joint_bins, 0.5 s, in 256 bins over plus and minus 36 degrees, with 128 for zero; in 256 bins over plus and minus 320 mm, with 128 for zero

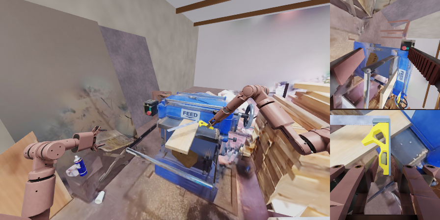R joints -21 59 76 -59 47 92 -13, 717 -305 968, 49 23 -84, 47 -88 3, 24. L joints -112 -105 80 -131 1 87 -81, 636 386 936, 87 -20 -46, 45 -10 89, 80. Torso joints 0. Base. Camera 48 -1 1366, 92 1 -39, 0 -100 -1

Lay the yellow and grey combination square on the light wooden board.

118 167 119 147 104 96 125 0 128 128 128 128 128 128 128 255 128 128 128 128
